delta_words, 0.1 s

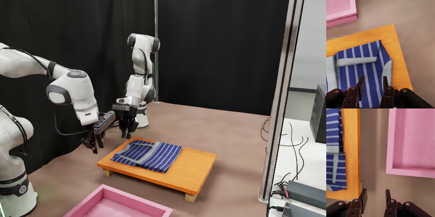R -286 511 959, 9 98 19, -42 21 -88, 35. L -207 589 1240, -17 89 -42, -79 13 60, 34. Camera 768, 0 32 95, 100 0 0

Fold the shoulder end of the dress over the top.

R right 0 tipaway 0 close 1 L left 10 down 2 away 1 tipaway 3 cw 2 tipleft 3 close 1
